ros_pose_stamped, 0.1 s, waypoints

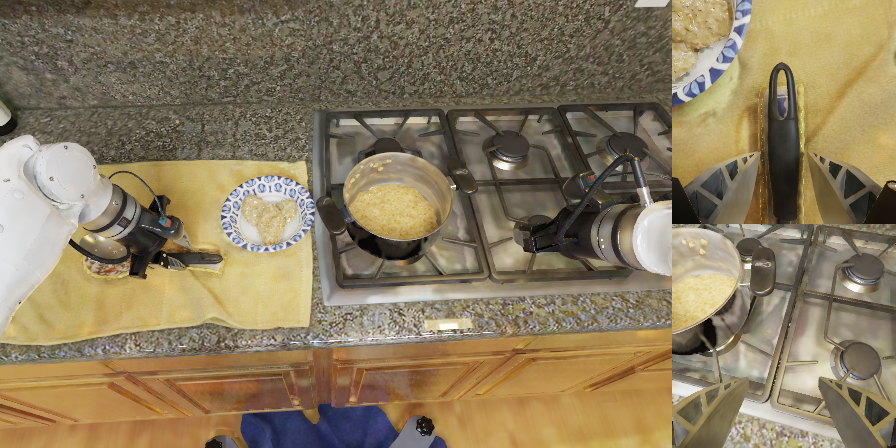R 503 -371 193, 58 12 -81, 20 -98 -1, 51. L 586 222 45, 8 -33 -94, -96 22 -16, 37. Camera 171 -8 770, 54 -7 -84, -10 -99 2
right_pose: {position: {x: 0.5033, y: -0.3705, z: 0.1934}, orientation: {x: -0.945, y: -0.095, z: -0.310, w: 0.034}}
right_gripper: {position: 0.0510}
left_pose: {position: {x: 0.5864, y: 0.2224, z: 0.0453}, orientation: {x: 0.604, y: -0.778, z: 0.158, w: 0.072}}
left_gripper: {position: 0.0368}

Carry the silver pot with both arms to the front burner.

right_pose: {position: {x: 0.5092, y: -0.3688, z: 0.1898}, orientation: {x: -0.931, y: -0.137, z: -0.338, w: -0.002}}
right_gripper: {position: 0.0514}
left_pose: {position: {x: 0.5814, y: 0.2203, z: 0.0729}, orientation: {x: 0.601, y: -0.780, z: 0.158, w: 0.071}}
left_gripper: {position: 0.0386}
